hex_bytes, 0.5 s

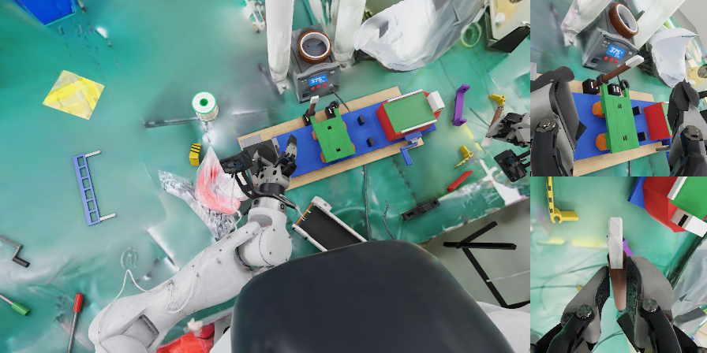R 566 871 310, -35 90 26, -67 -43 60, 13. L 34 821 262, 15 21 97, 69 -72 5, 70. Camera 1044, 0 98 22, 100 0 0

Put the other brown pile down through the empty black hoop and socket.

95FB3D7CE5A78C2C02FFF8008008008008008006A7
